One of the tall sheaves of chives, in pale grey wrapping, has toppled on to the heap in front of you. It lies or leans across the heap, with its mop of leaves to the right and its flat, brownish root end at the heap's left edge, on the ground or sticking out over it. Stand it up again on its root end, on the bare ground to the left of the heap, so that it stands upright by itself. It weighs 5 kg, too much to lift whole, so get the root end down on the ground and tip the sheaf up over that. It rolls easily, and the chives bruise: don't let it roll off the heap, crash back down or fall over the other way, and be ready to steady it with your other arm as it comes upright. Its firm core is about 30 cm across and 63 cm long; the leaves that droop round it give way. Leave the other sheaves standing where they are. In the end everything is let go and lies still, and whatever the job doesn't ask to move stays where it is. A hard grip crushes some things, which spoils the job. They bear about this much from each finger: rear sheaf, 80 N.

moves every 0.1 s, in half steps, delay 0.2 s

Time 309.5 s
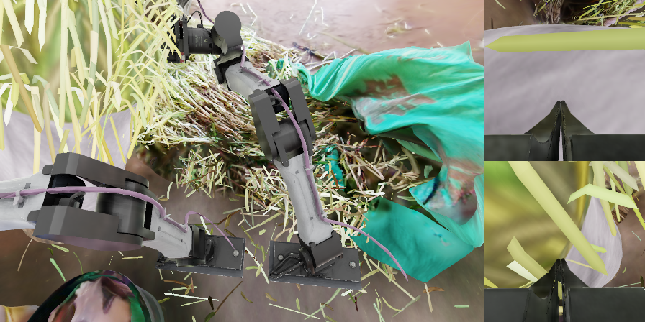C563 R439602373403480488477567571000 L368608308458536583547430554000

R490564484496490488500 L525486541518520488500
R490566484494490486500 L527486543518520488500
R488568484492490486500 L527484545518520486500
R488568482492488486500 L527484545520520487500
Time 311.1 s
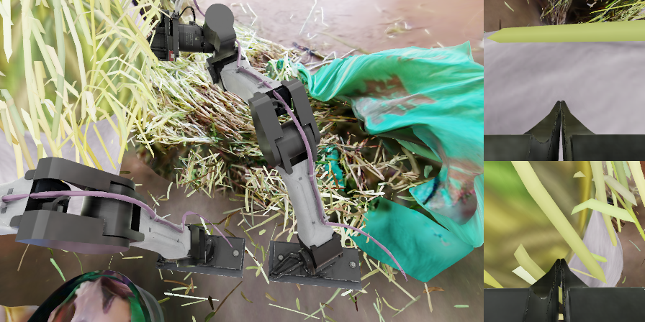C563 R436597370403478492479564574000 L364609306456537582543428555000

R496584488492482484500 L537480553518524492500
R496584488492482484500 L537480553518524492500
R496584488492482482500 L537480553518524492500
R494582484492482482500 L533482551520522491500
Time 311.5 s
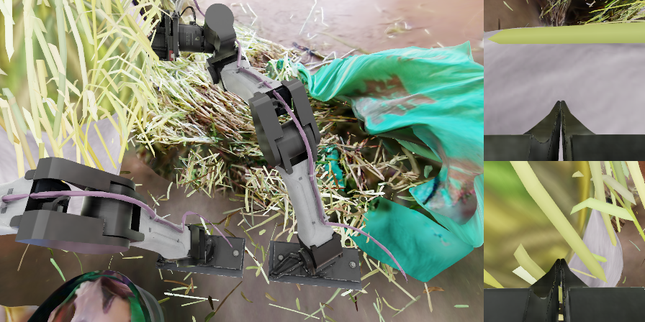C563 R436597370403478492479564574000 L364609306457537582543428555000

R490580482492482482500 L529482549522522489500
R483574476494484482500 L523484545524520487500
R477570469495484480500 L517484540526518485500
R471564463498486482500 L511484536526518483500
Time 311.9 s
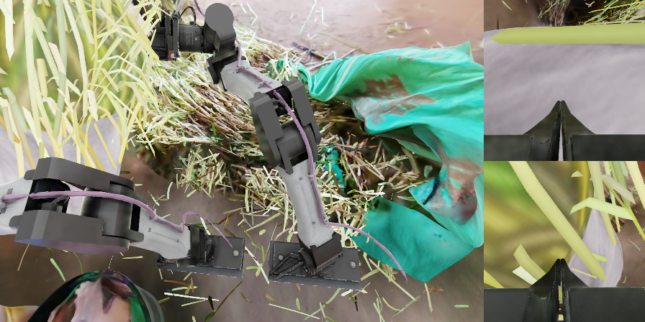C563 R436597371402479494481566573000 L364609306457536583542426553000

R465562457500484484500 L507486530526516483500
R463560453502484484500 L505484528524514485500
R461562455500484482500 L507484528524514485500
R463566459500484482500 L509480530526516485500
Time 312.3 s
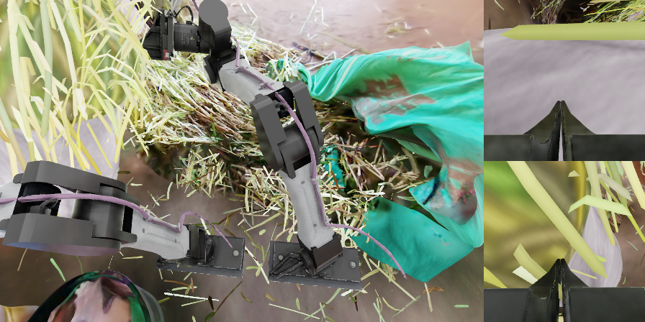C563 R433595369402481498486567573000 L361610305458533584538422549000

R465568461500486484500 L509478534526518485500
R465562465500488486500 L511476536528520485500
R465556469500492488500 L513474540528522485500
R465550471500494488500 L515472540530522487500
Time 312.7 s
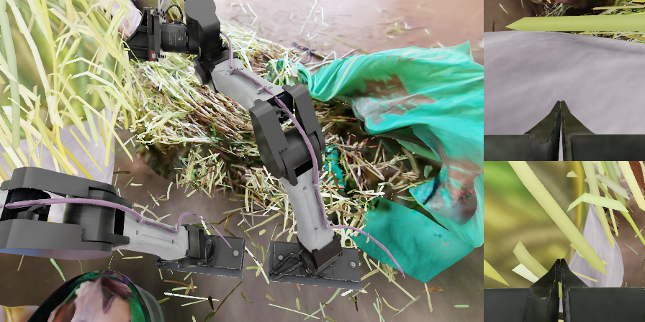C563 R428592365402482502490566574000 L356611302455532584532418548000

R465546473498494490500 L519470543530524487500
R467542477500496490500 L523468545530524487500
R468540481500496490500 L525464545530526487500
R470536483500498490500 L527462549532528489500
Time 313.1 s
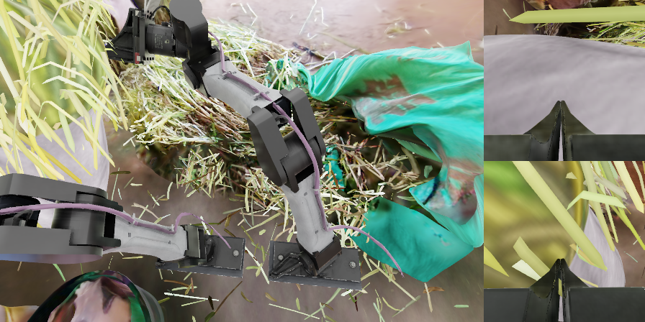C563 R423589362402481508494566575000 L351614299453531583526415546000

R470532485502498490500 L527460551532530491500
R472530487502498490500 L531458553532532491500
R474528489504498492500 L535454553532534491500
R482532494504494492500 L541450557532534493500
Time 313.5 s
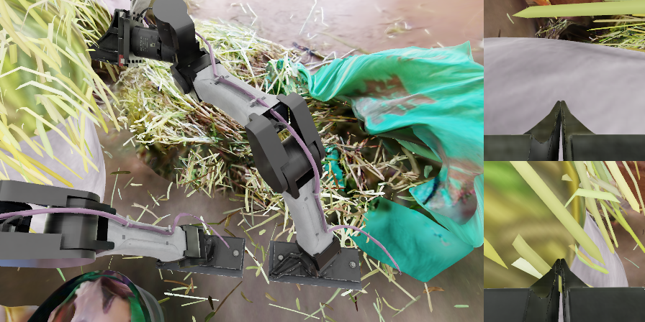C563 R417586359403482515500566575000 L347616296451530582521413544000

R484534496504494492500 L542448561532536495500
R486536498504492490500 L544446563532538495500
R484540500504492490500 L546444565530538497500
R484544500502490488500 L546442565530538497500
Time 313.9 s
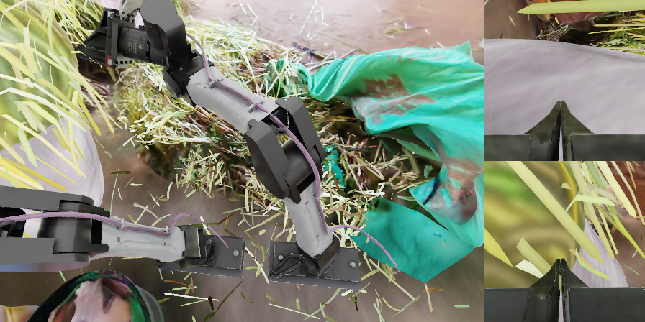C563 R415583357404480520502566576000 L344617295450529581518411543000

R484544502502488488500 L548442565530538499500
R484542500504488490500 L548440563530538499500
R486542500504488490500 L550440565530540499500
R488548502504486490500 L552438565530540501500
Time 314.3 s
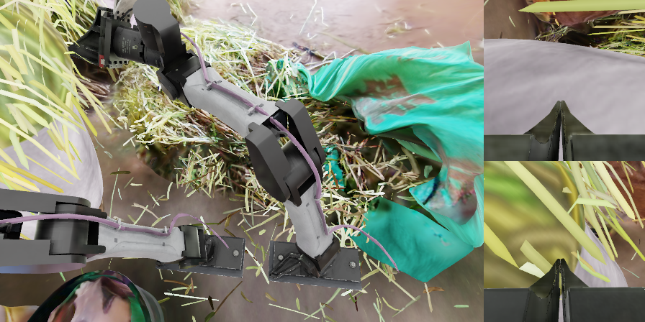C563 R414581356405480523504566575000 L343618294449529581516411542000

R490550504504484488500 L554436567530540501500
R492554506504484488500 L558436570530540501500
R494558506502484488500 L558434570528540501500
R492562508502484486500 L560436570528540501500
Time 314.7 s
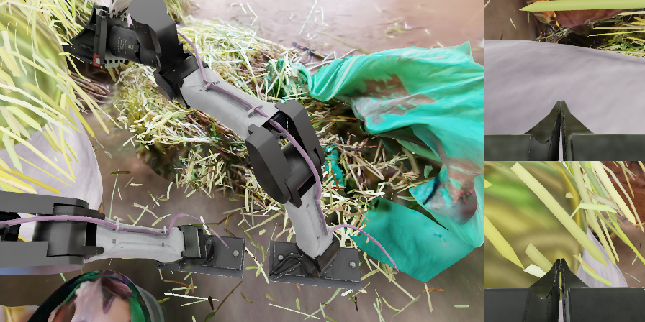C563 R413580356405479523504565576000 L342619294449529581515410541000

R492562508502484486500 L560434570528542503500
R492560508500484488500 L560434570528540503500
R490560504498486488500 L560434570528540503500
R490560504494488490500 L560434570528542501500
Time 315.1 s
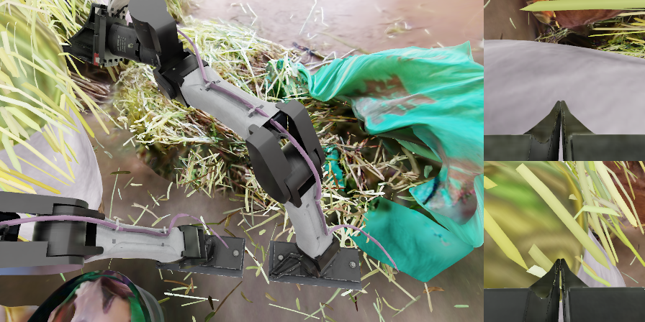C563 R413579355404479521503562578000 L342619294449529581515410541000

R490554504494492490500 L560434570528542501500
R494540504494496492500 L558434570528540505500
R498522504 L556434570528540505500
R502510504 L558436568528540503500
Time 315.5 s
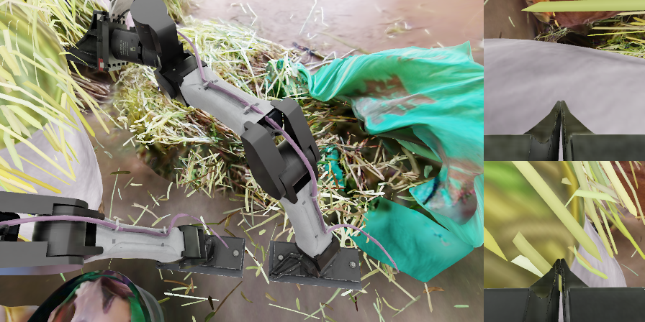C563 R412585355403483516501563577000 L342619294450529582514410541000

R502508504 L558436568526540503500
R502508502 L558436568526540503500
R500506502 L556436568526540503500
R500506502 L556436568526538505500
R500506502 L554436565526538505500
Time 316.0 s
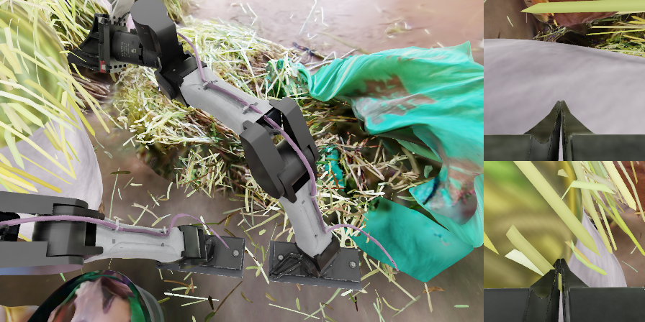C563 R412586356403483516502563577000 L342618294450528582514410540000

R500504500 L556438566526538503500
L556438568526538505500
L556438568526538505500
L556438566526538503500
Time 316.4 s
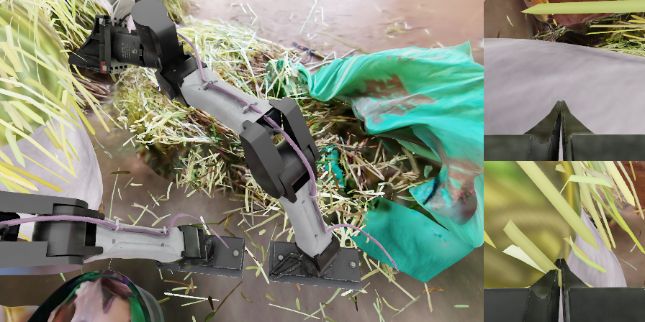C563 R412587356403484516502564577000 L342618294450528582515410540000

L558438566526538503500
L558438566526538503500
L558438566526538503500
L556442568528540501500
L554446571532542501500
L550456573536544495500
L548468575538544487500
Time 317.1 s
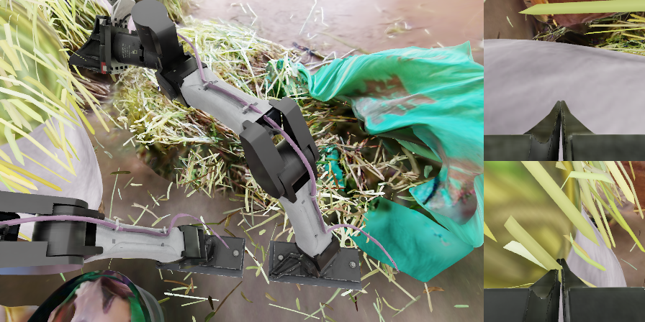C563 R412587356403484516502564577000 L342618294450527582516410539000

L554468571534544485500
L558468572532544487500
L550472563528542493500
L543478555528538493500
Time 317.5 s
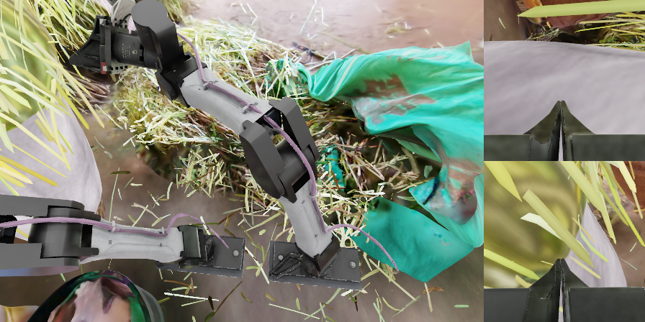C563 R412587356403484516502564577000 L340619295451524584514407535000

L535486547526536493500
L527494537522530491500
L517500528518524492500
L507504522516520494500
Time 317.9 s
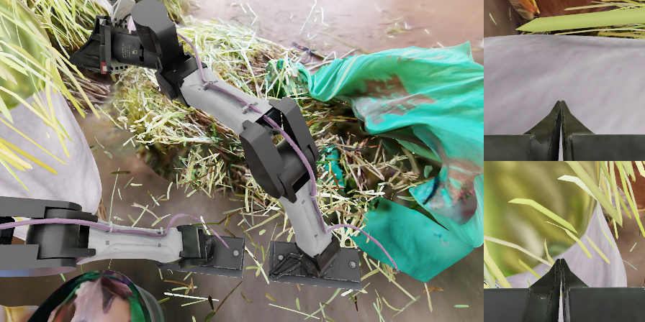C563 R412587356403484516502564577000 L340619296455520587514405529000

L501510520514518494500
L497510522512516494500
L495508528510516496500
L495504536510516498500
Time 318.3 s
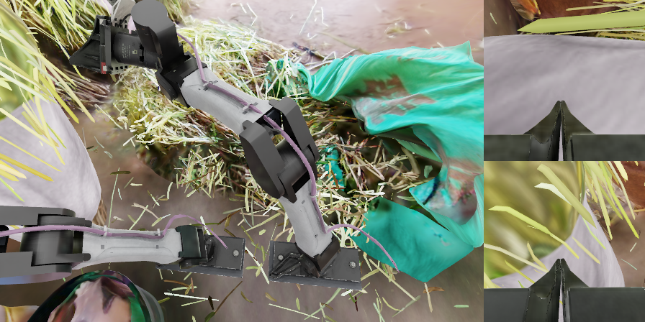C563 R412587356403484516502564577000 L337623290453520586510404527000

L495498548510518500500
L498490562510522500500
L502480576514528500500
L508468588516532502500
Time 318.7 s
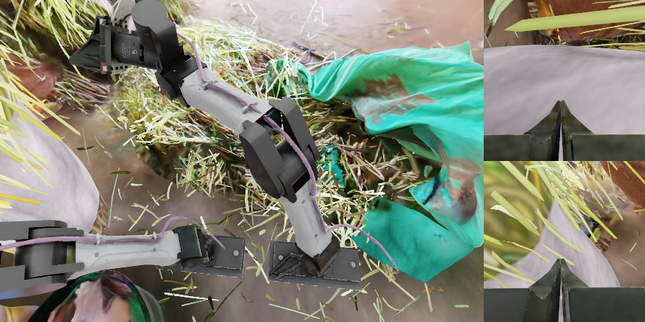C563 R412587356403484516502564577000 L331631279444524579503405532000

L506470584516532502500
L502476572516528502500
L498480558514524502500
L497484546512520500500
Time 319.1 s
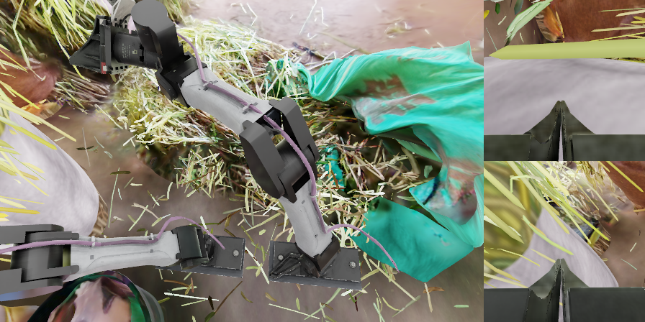C563 R412587356403484516502564577000 L327632281445524580503405531000

L491486536510516502500
L487486524510512502500
L493476520510512504500
L492470512508510506500
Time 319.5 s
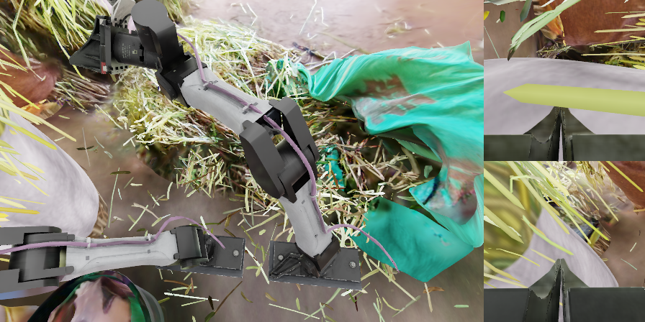C563 R412587356403484516502564577000 L325637283448524582501404529000

L490466510506508508500
L490468508506506508500
L496468510508508506500
L494472510506506506500
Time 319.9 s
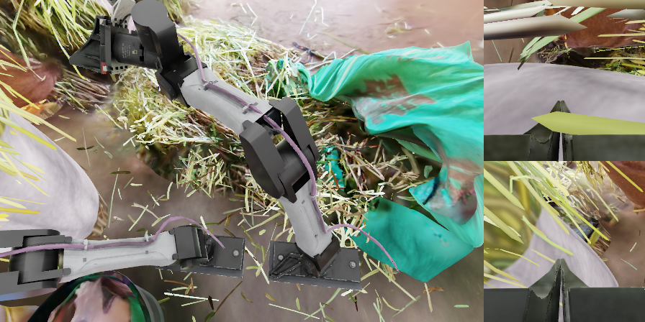C563 R412587356403484516502564577000 L323638283448524582500404529000

L492470508506506506500
L490470506506506506500
L488470504506506506500
L492472504506506506500
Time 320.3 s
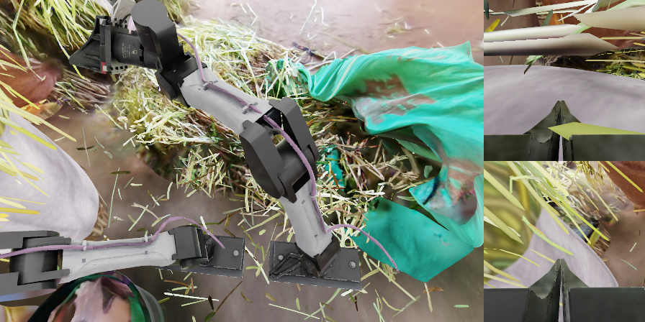C563 R412587356403484516502564577000 L321639282447524581500404528000

L496470506506506506500
L500466506506506506500
L500464506506506508500
L502462506506506508500
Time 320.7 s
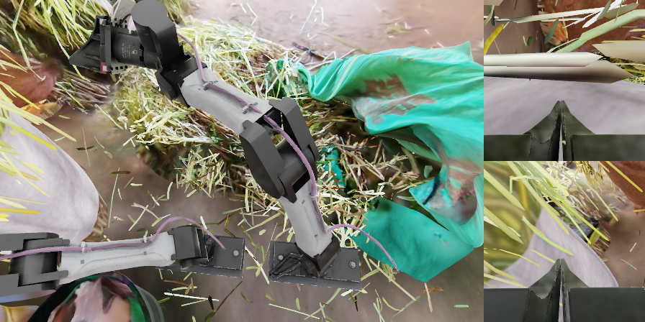C563 R412587356403484516502564577000 L320640282447525581499404528000

L502462508506506508500
L504466508504508506500
L506470506504506506500
L506482506502506504500
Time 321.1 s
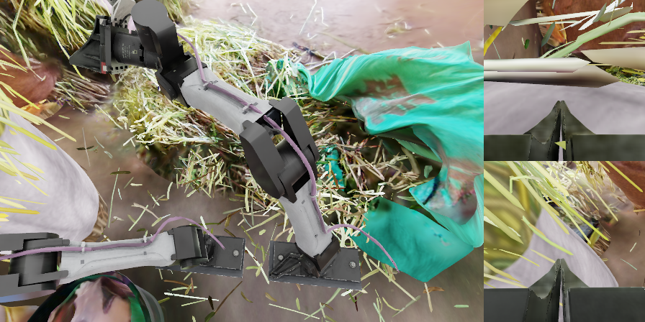C563 R412587356403484516502564577000 L319638282447523581500404527000

L506496506
L504498504
hold
hold
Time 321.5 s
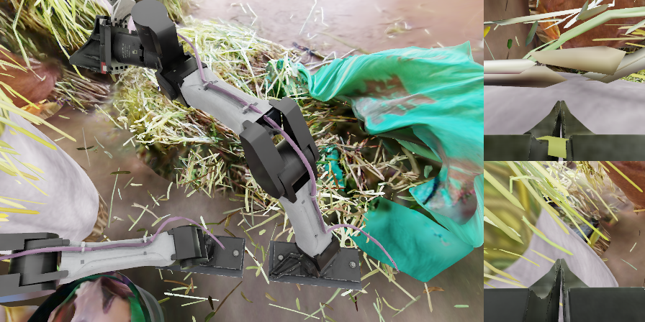C563 R412587356403484516502564577000 L320636282448521583502403526000

hold
hold
hold
hold
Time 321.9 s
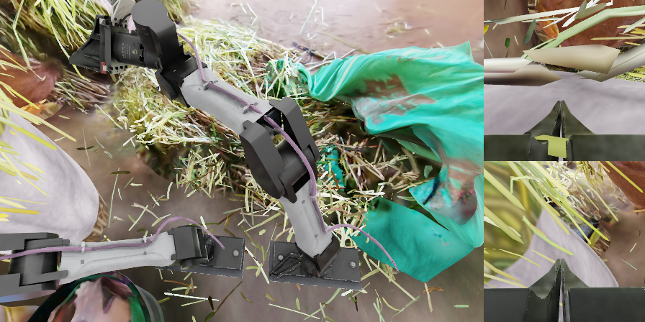C563 R412587356403484516502564577000 L320635283448521583502403526000

hold
hold
R514504500500502496514 L505480480496488502500
R530506499502506492507 L511458462494478502500
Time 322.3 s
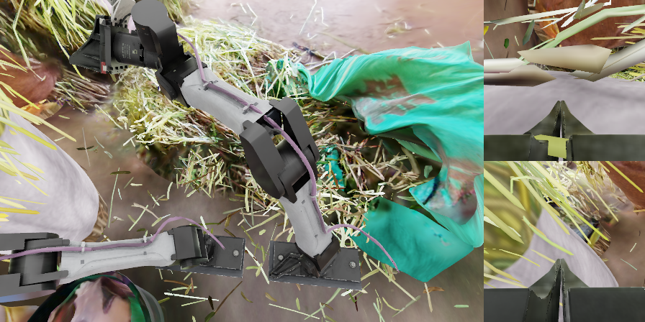C563 R412587356403484516502564577000 L320635282448521583503404526000

R536504499504508492505 L515442450492470502500
R544498503508510492500 L520414436488464506500
R546500507508512490505 L522398433484460508500
R542506509508512488505 L524406441486462508500
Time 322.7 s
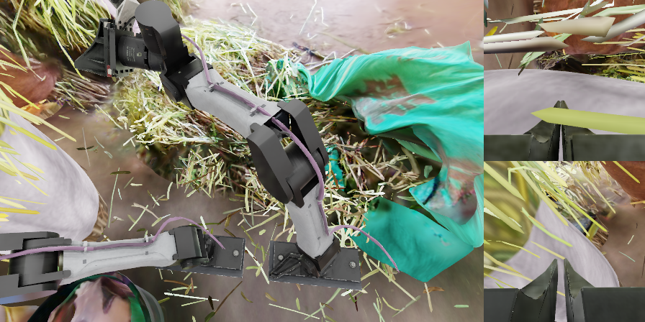C563 R417588354402489518507565576006 L321633277441524577500404529000

R542508509508512488507 L531420445482462506500
R546510509508512488505 L541436445482462502500
R542512509508512490500 L541448449482464502500
R542510511508512488505 L549448447476466503500
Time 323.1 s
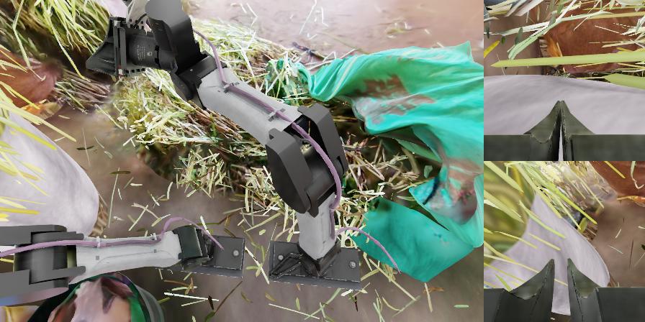C563 R424588353403495523515563576015 L326619269428527564499407537000

R544512509506512486505 L559450448472466503500
R540512509506512488500 L557456453472470505500
R542508509508512490505 L563456454470470507500
R544510509508512488505 L571462454468470505500
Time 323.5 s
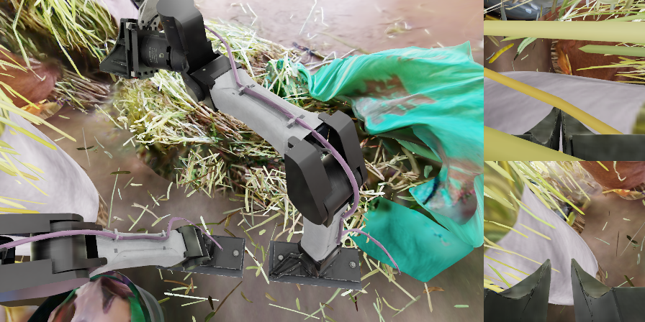C563 R431589353404501529523560576019 L334612263420532550494412546000

R540514511506510488500 L569470458470472503500
R540512511506510488506 L573470460468474503514
R540514511506510488505 L579474464466474501506
R540514509506510486500 L583478466466476501500
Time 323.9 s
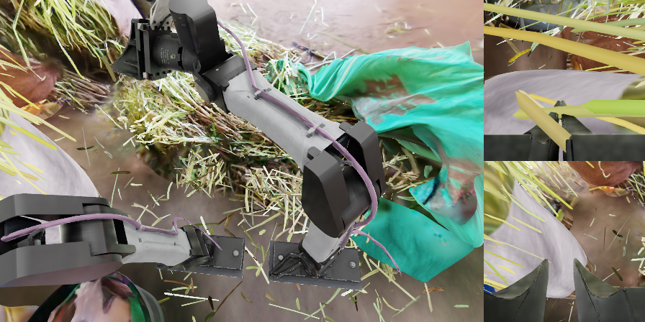C563 R437589352406505534530558576026 L344605258414536537490419557002

R540514509506510486505 L587480470464480501500
R540512509506510488505 L593484476464484499506
R540512511506510488500 L595490480464486497506
R528514511506508490500 L569496482472488497505
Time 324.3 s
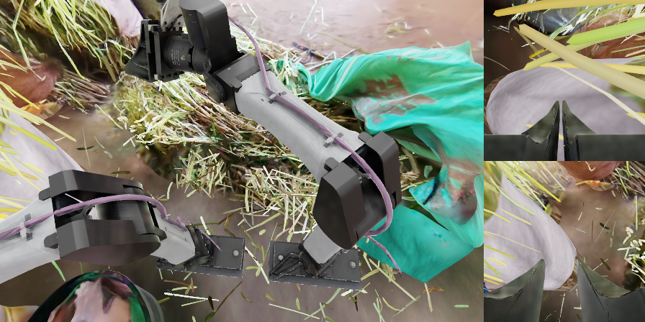C563 R444590351408511538538554575034 L357601256412541524485428568003

R528514511506508490506 L568502488474492495509
R530518511504508488506 L576510496474494491509
R538518511504510488500 L590510500472496489505
R528512511504508490500 L568502498474498497500
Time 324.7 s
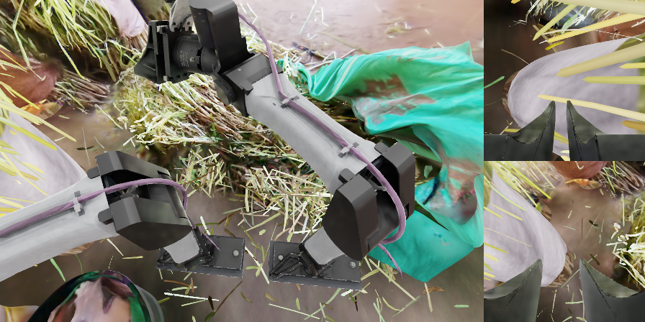C563 R449591351410514542543551574039 L369599256413546518482437576014

R530512511504508490505 L568502500474500497510
R532514511504508488505 L576516508476504489510
R538516511504510488500 L588522514474506485506
R528514511504508490500 L564512506478504493500
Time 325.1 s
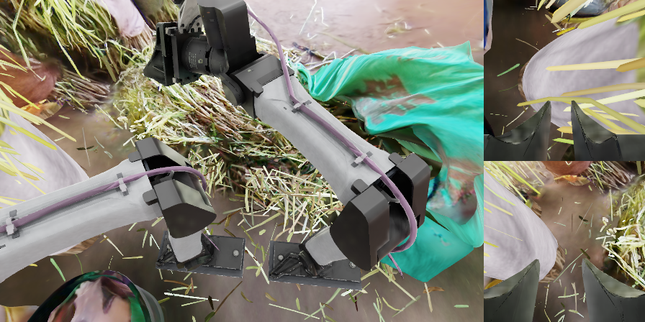C563 R454591351413518546549548573044 L381598259415551515482446583024

R530514511504508490505 L562510510476508497511
R534518509502508488505 L570520518476512493510
R538520509502508486500 L581524526476516489506
R544516509504510486505 L581516532474524493509
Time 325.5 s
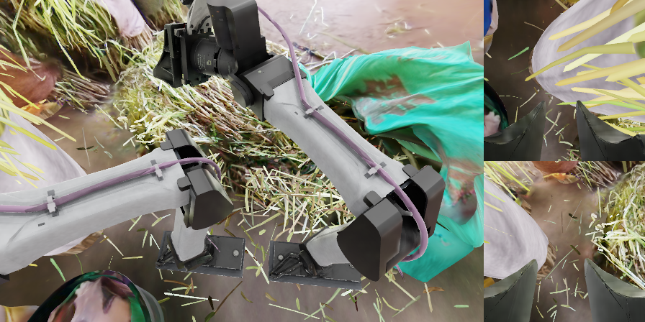C563 R460592350416521550554545571048 L392598263418556516486455588034

R546516509504510484505 L577516538472530495509
R540516511504510486500 L559512532476528499505
R542516511504510486506 L557510540478532501508
R550520509504512484506 L561512552478540501508
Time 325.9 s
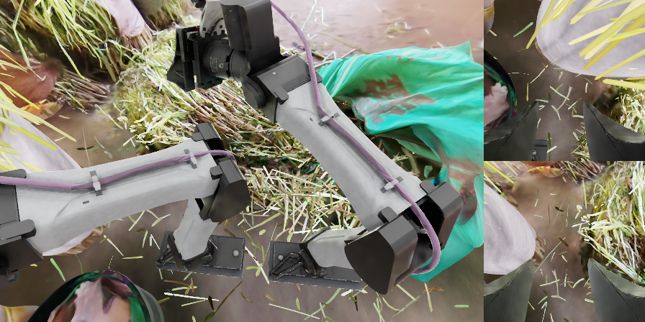C563 R467592350420526555560540569053 L404599268423562518496466594042

R538520511502510486500 L547510541484532502505
R542516511504510486505 L545508543484536506507
R548518511504510484505 L549512549484540502507
R558522510505514480508 L554512561484548502510
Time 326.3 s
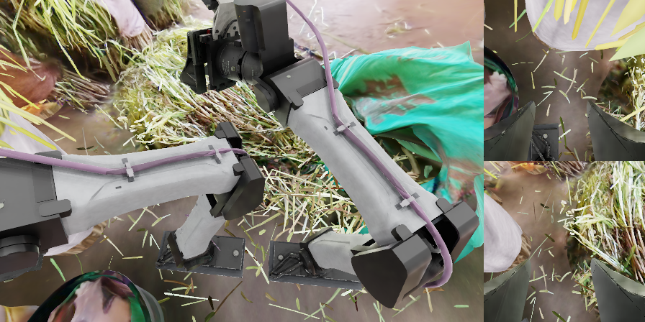C563 R474593349425529559566535566061 L413600274427564526511474596053

R560518508505514480505 L554508561484550506507
R560518510505514480508 L550506559484550508510
R562520512505514480505 L548506559484550508507
R562522512505514478508 L548508559486548506510
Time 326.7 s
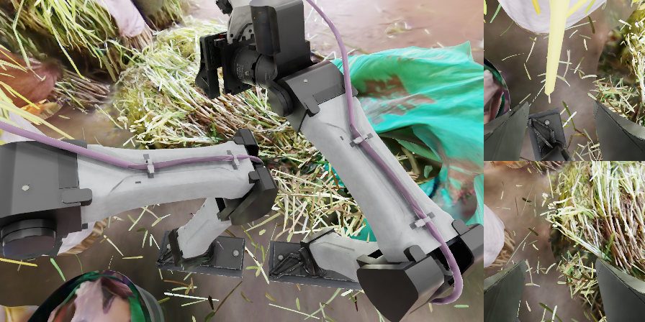C563 R484595348433535566574528561070 L422602285437567539536481591065

R562522510505514478505 L551510555486546504506
R540518511502508484500 L535512531488528504500
R536518511502508486505 L531512523488522502506
R536520511500508486505 L529514523488520502506
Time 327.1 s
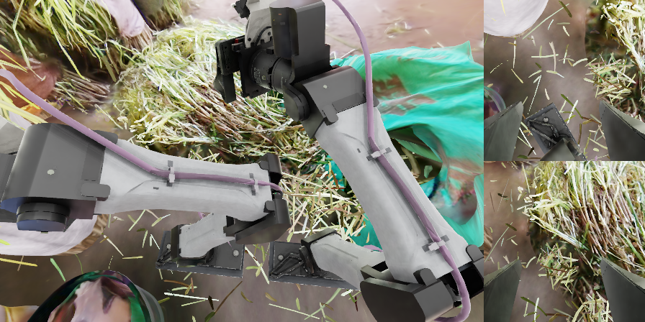C563 R493596348441538571581519556077 L430601295447567552561488578074

R538520511500508486500 L529516525488522500500
R526516511500506488500 L520514513492510500500
R522516511498504490505 L514514506492504498507
R520518511498504490505 L512514508492504498507
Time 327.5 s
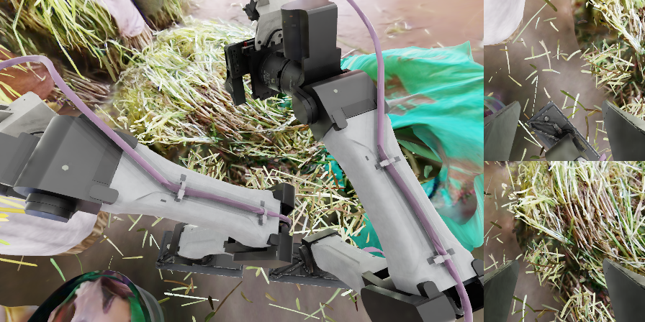C563 R498596348446540574584514553082 L434602300455569557573492568079

R520516511498504492500 L514512508494504500500
R518514508498504492500 L510512506494502500500
R518516508498504492500 L510512504496502500500
R518516510498502492500 L510512506496502500500
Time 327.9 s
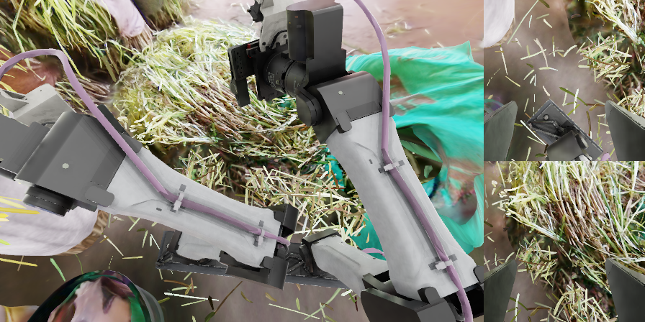C563 R502597348450541576585511551087 L437603303460571558579494562086

R518516510498502494500 L510512506496502500500
R512516510496502494500 L506512502496500498500
R506516508 L502512498
R502514510 L498512496496494500500
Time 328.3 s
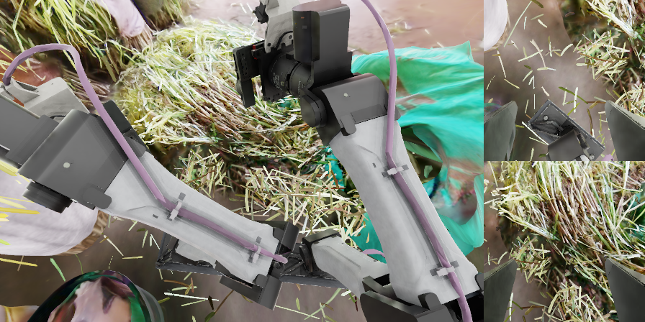C563 R504597348452542577586509549087 L439603304462571559581495558086

R500512510 L498512496498494498500
R500512510 L498512494498494498500
R500512510 L498510494498494498500
R500510510 L498510496
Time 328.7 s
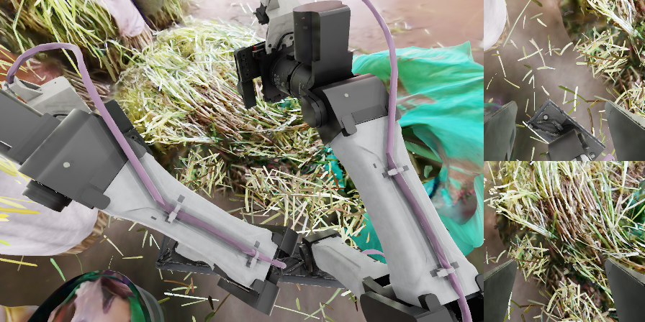C563 R504598348452542577587508549087 L439603304463572559582496558086

R500510510 L498508496
R498508508 L500506498
R498500504
hold
